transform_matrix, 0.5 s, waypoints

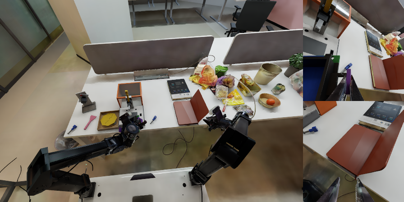R 298 -437 133, 67 48 -57, 53 -85 -9, 23. L 305 -4 190, 88 -28 -39, 1 -80 60, 6. Camera -89 -68 831, 64 -3 -77, -9 -100 -3
right matrix: 0.521 0.527 0.672 0.298 0.242 -0.846 0.475 -0.437 0.818 -0.085 -0.568 0.133; gripper: 0.023
left matrix: 0.481 0.009 0.877 0.305 0.525 -0.804 -0.280 -0.004 0.702 0.595 -0.391 0.190; gripper: 0.006

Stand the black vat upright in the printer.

right matrix: 0.442 0.638 0.631 0.290 0.367 -0.770 0.521 -0.490 0.818 0.001 -0.575 0.133; gripper: 0.024
left matrix: 0.473 0.021 0.881 0.309 0.358 -0.918 -0.170 -0.006 0.805 0.395 -0.442 0.168; gripper: 0.000
